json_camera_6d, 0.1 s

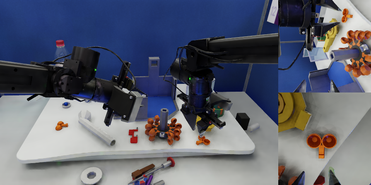R 174 111 650, 10 84 54, 46 44 -77, 27. L 7 18 596, 85 19 49, -32 93 20, 31. Camera 465, 0 -88 -48
{"right": {"position": [0.174, 0.111, 0.650], "rotation": [0.881, -0.327, 0.342, 0.462, 0.442, -0.769], "gripper": 0.027}, "left": {"position": [0.007, 0.018, 0.596], "rotation": [0.417, 0.327, -0.848, -0.324, 0.925, 0.197], "gripper": 0.031}}

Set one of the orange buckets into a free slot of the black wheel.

{"right": {"position": [0.174, 0.111, 0.650], "rotation": [0.881, -0.327, 0.342, 0.462, 0.442, -0.769], "gripper": 0.027}, "left": {"position": [0.015, 0.022, 0.597], "rotation": [0.362, 0.389, -0.847, -0.336, 0.902, 0.270], "gripper": 0.030}}
